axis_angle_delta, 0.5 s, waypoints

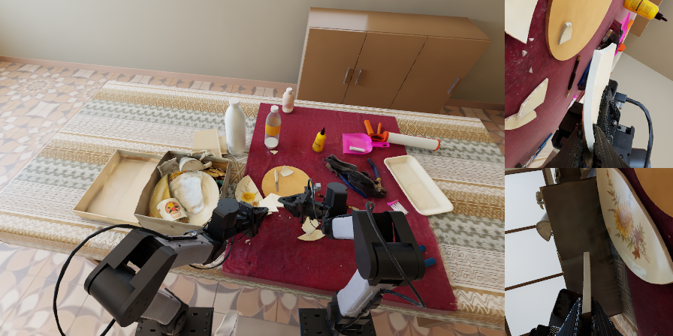R 349 -87 101, 43 87 -25, -25 -15 -96, 6. L 304 -27 111, 59 -73 -35, 54 3 84, 7. Camera -90 16 820, 63 0 -78, 1 -100 1

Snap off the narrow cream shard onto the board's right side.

right position: -1.2 -0.6 -1.2; rotation: -0.97 0.13 0.22 15.5; gripper: 0.0
left position: -0.2 0.0 -0.3; rotation: 0.39 0.90 -0.17 0.5; gripper: 0.0
